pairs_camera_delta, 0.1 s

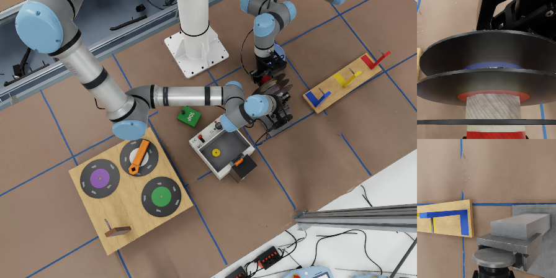R 316 -154 1335, 45 -11 88, -73 53 44, 34. L 253 -257 1354, 18 51 84, -86 50 -12, 61. Camera 1445, 0 -26 -97

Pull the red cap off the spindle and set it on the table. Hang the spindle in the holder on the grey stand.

R: position x=-2 y=-2 z=+9 rotation rx=+0.4 ry=-0.2 rz=+0.0 grip=-34 | L: position x=-2 y=-2 z=+9 rotation rx=+0.4 ry=-0.3 rz=+0.1 grip=-39
